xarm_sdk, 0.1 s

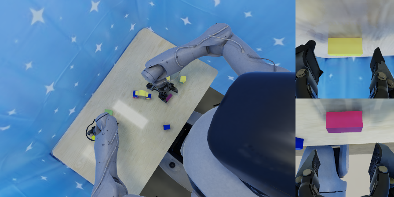R 253 -137 64, -56 5 -83, -10 -100 0, 81. L 474 317 26, 18 52 -83, -95 32 -1, 79. Camera 260 88 1032, 10 -14 -98, -82 -57 0
right.set_servo_cartesian([252.9, -137.3, 64.4, 180.0, 34.3, -5.5])
right.set_gripper_position(570)
left.set_servo_cartesian([473.9, 316.6, 26.3, -179.4, 33.6, -108.2])
left.set_gripper_position(555)

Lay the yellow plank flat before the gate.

right.set_servo_cartesian([252.6, -137.3, 64.2, 179.9, 34.2, -5.5])
right.set_gripper_position(566)
left.set_servo_cartesian([474.8, 317.0, 19.9, -179.8, 33.9, -108.8])
left.set_gripper_position(298)
